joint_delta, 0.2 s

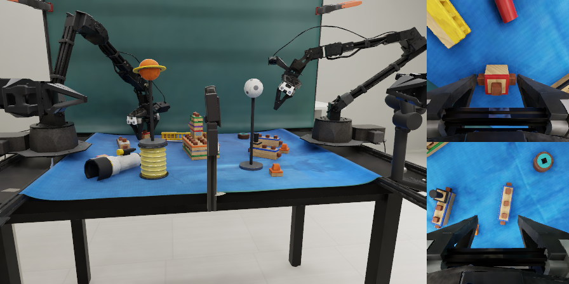R joints -24 -51 62 -2 49 2, 87 -290 162, 22 45 -86, 91 -42 1, 56. L joints 48 20 22 -1 48 86, 285 216 18, -1 0 -100, -79 61 0, 55. Camera -979 107 274, 96 -14 -22, -15 -99 0

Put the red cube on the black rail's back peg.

R500500500500500500501 L504501499492500510487
